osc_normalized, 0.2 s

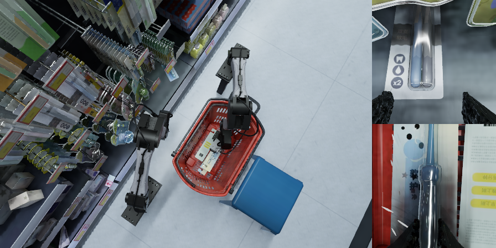R -181 -58 106, -10 34 -94, 99 3 -10, 18. L 247 68 227, 73 -5 -69, -3 -100 3, 63. Camera -89 173 1488, 11 -16 -98, -84 -55 0

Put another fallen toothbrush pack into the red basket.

[-0.004, -0.010, -0.025, 0.006, 0.009, 0.010, 0.06, -0.006, -0.001, 0.003, 0.000, 0.000, 0.000, -0.32]
